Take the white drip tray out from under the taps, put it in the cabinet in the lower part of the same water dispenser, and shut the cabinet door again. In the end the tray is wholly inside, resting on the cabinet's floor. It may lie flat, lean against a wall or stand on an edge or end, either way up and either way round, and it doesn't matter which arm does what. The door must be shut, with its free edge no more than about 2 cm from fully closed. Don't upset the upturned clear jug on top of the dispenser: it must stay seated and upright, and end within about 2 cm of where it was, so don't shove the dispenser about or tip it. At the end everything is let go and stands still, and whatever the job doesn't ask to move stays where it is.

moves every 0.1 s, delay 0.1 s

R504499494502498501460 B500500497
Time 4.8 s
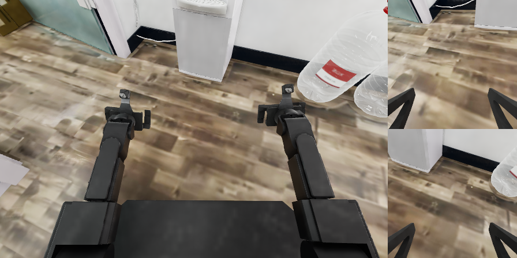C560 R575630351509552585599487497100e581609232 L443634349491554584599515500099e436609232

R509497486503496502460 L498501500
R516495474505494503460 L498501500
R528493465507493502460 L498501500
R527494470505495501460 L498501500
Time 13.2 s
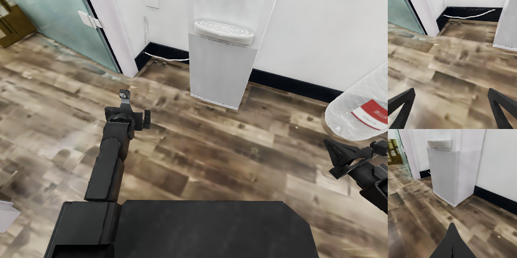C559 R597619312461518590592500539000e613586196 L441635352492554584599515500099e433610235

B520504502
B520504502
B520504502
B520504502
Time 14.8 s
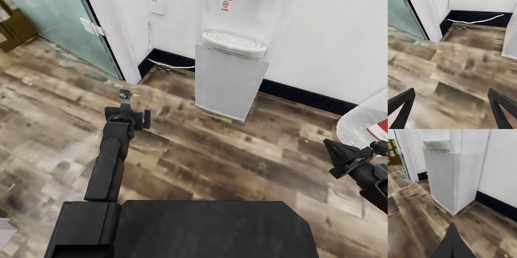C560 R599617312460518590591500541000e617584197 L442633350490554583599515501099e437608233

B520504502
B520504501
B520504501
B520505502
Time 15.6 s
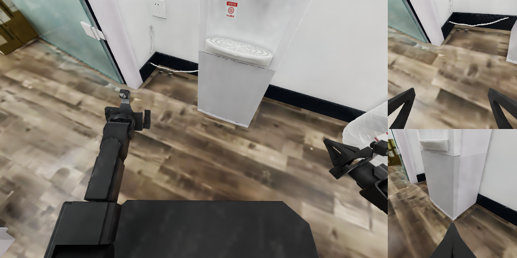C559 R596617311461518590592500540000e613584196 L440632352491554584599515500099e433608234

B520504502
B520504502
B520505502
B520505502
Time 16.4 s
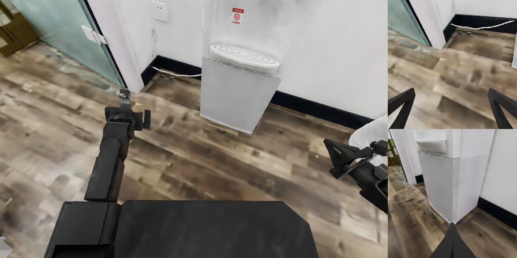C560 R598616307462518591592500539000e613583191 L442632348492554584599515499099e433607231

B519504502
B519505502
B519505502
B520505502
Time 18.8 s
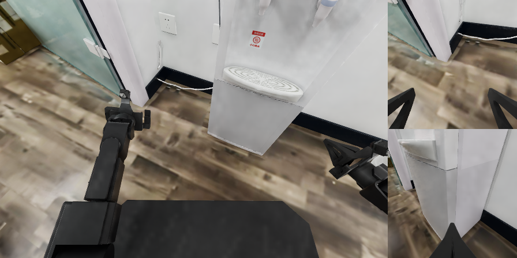C559 R603619311460518590592500540000e620586196 L447634351491554584599515501099e440609233

B520505502
B520504502
B515503501
B510502501
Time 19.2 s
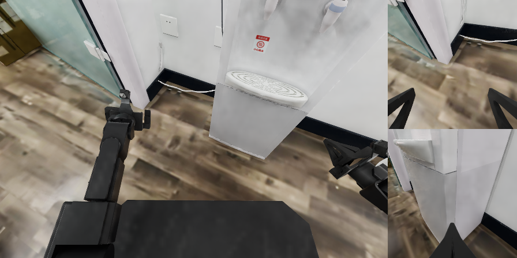C560 R596619312459518590591500541000e615586196 L440634349490554583599515502099e434609231

B505502501
hold
hold
hold
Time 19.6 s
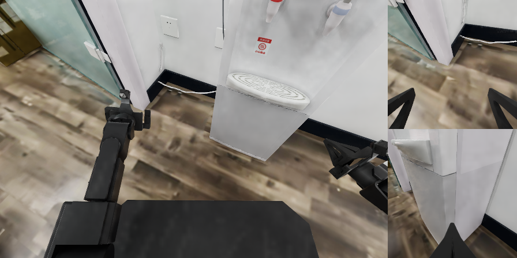C560 R599620306461518590592500540000e616588192 L443636346491554584599515500099e436611229

hold
R497501509
R494501518
R491501528
R489501532
R489503531
R488505530
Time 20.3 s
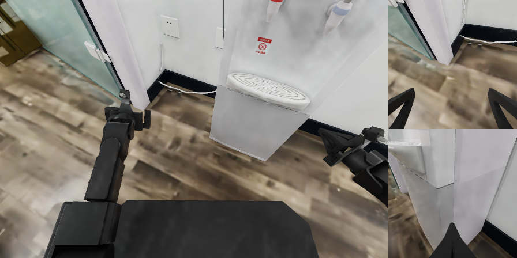C560 R597619316460517590591499540000e616591198 L443636346491554584599515500099e436611229

R486507524
R486506518
R487506510
R488505506
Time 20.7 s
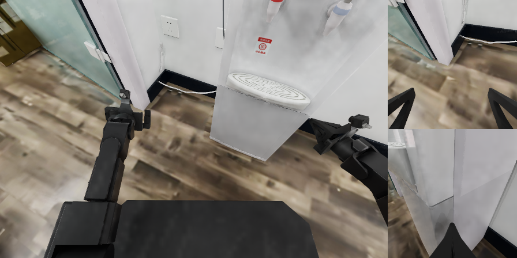C560 R593619324460517590592500540000e614594206 L443636346491554584599515500099e436611229

R490504505
R489502505
R488501500
R487500495
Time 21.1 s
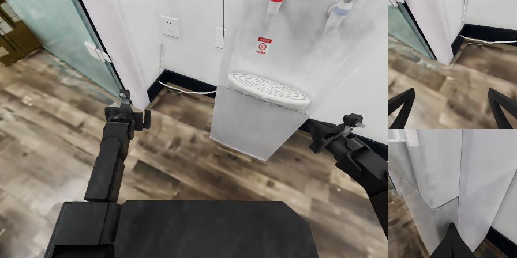C560 R592621325461518590592500539000e613595206 L443636346491554584599515500099e436611229

R485500489
R483499484
R481501479
R481500479
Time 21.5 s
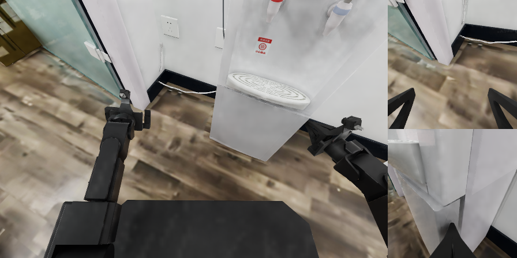C560 R589620321462518591592499538000e611596202 L443636346491554584599515500099e436611229

R481501479
R480501479
R489501481
R498501482
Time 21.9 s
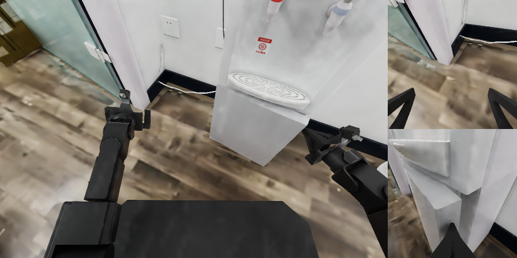C560 R585620314461518590592500539000e610595197 L443636346491554584599515500099e436611229

R509501496
R517501510
R511501521
R503500529
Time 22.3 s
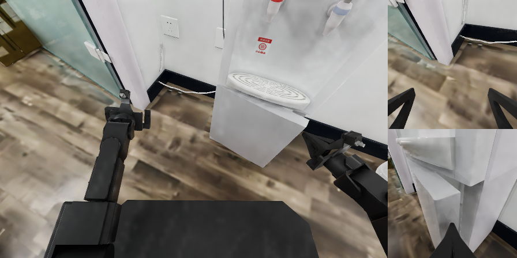C560 R588621315461518590592500540000e610595197 L443636346491554584599515500099e436611229

R485499521
R474503510
R470504493
R467499482
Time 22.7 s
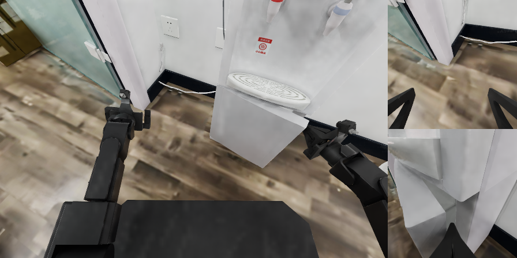C560 R585621320463518591593500537000e608597200 L444636346491554584599515500099e436611229

R466496473501497501500
R465502467499497501500
R473502477
R472500479
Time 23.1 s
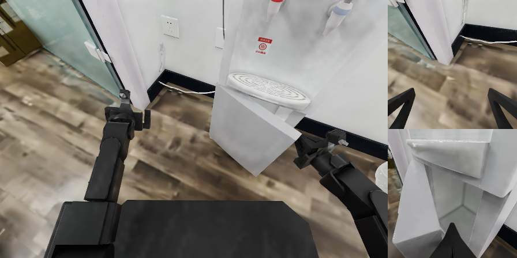C560 R575620312460518590592500540000e604598194 L443636346491554584599515500099e436611229

R471499477500498500500
R466499473500497502500
R464500474500496502500
R463499477500497501500
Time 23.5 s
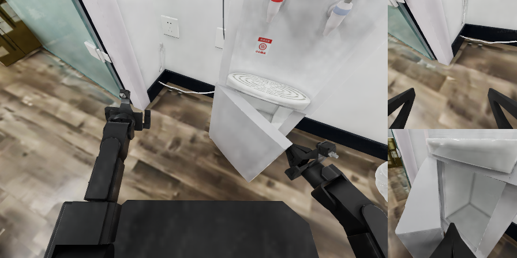C560 R565621304458519589590499543000e599598186 L443636346491554584599515500099e436611229

R464498479
R462498479500497502500
R461498481500497502500
R463498483500497502500
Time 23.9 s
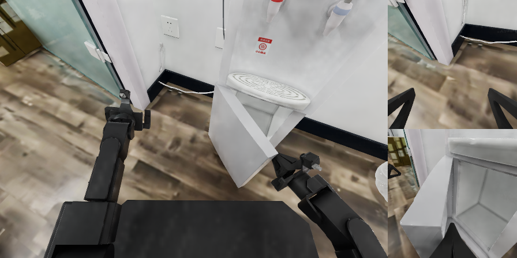C560 R553621297456519588589499545000e592599181 L443636346491554584599515500099e436611229

R461498484500498502500
R460498486500498501500
R461497487500498502500
R460496489500497502500
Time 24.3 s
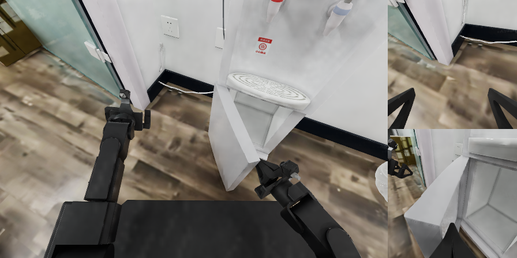C560 R540621293453519586588499548000e585600179 L443636346491554584599515500099e436611229

R460497491
R461497492500498502500
R460497494500498503500
R464498496
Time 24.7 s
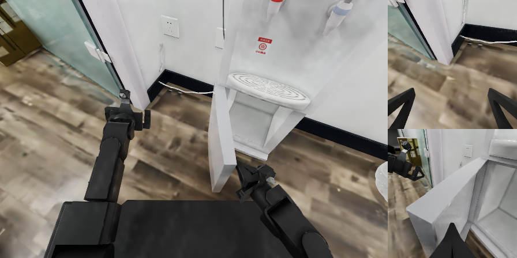C560 R526621291451518585586498550000e577602178 L443636346491554584599515500099e436611229

R467498498499498502500
R473499499
R479499501
R481500502
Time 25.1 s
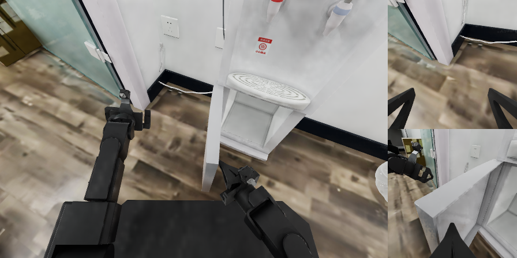C560 R517620290449518584586499552000e571604178 L443636346491554584599515500099e436611229

R482500503
R485501503500499501500e498505509
R487500504e501505510
R487501502
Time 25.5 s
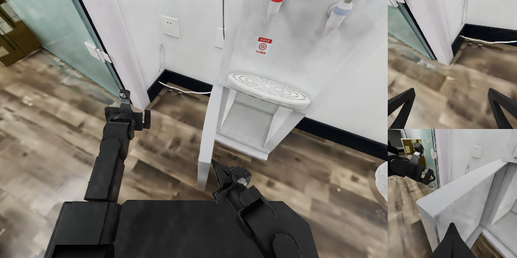C560 R512620290449518584586501552000e569604179 L443636346491554584599515500099e436611229

R489502503
R489502503
R491501503500498500500
R493500503e502503507
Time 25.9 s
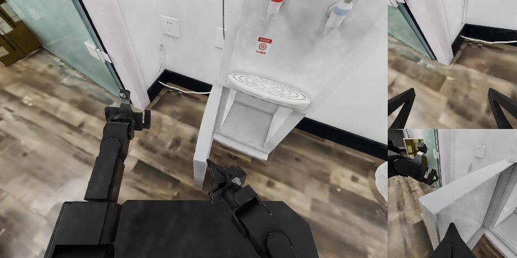C560 R510620290448518584585500552000e569605181 L443636346491554584599515500099e436611229

R495500503
R495500501
R497501502
R498501502
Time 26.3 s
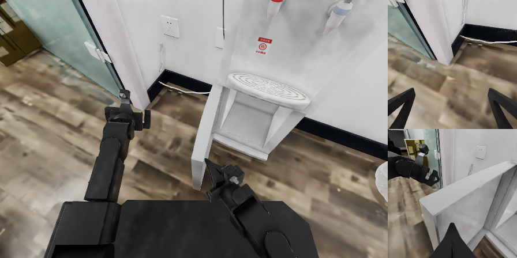C560 R509620291448518584585500553000e569605182 L443636346491554584599515500099e436611229

R498501501
R498501501
hold
hold
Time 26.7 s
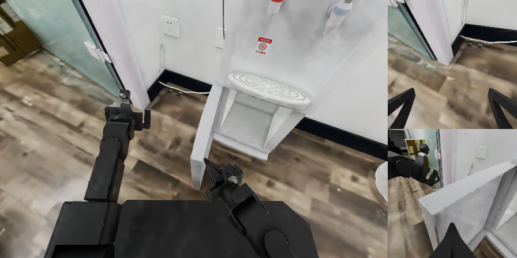C560 R509620291448518583585500553000e569606182 L443636346491554584599515500099e436611229

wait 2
R506497503502500497500
R511495505503500494500
R523489511506500489500
R532482515509500485500
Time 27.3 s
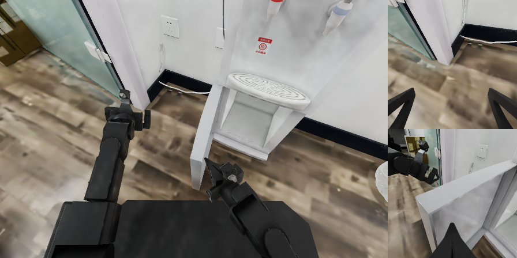C560 R511621292448521583584494554000e572606184 L443636346491554584599515500099e436611229

R538476519511500483540
R537475519511500484540
R524481512508500490540
R524483512508500489528
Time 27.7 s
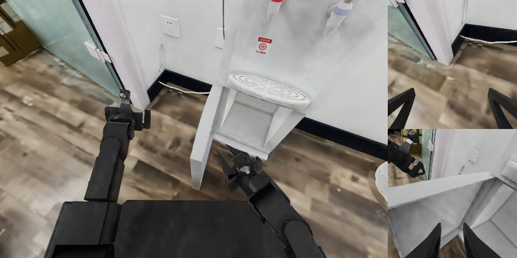C560 R524615299453522585581471552043e582606189 L443636346491554584599515500099e436611229

R527483514509499485515
R533480519511499482506
R532479519512499481500
R525482516511499482500
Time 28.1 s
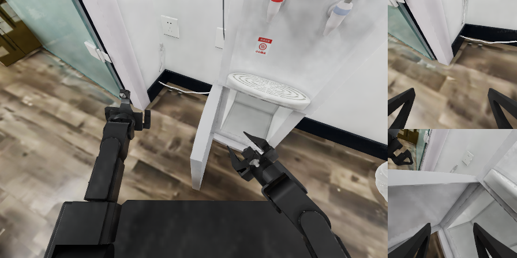C560 R533611304456523587570448549057e590605194 L443636346491554584599515500099e436611229

R524485516510499483500
R523485517510499483500
R524485517511499482500
R523486516510499483500
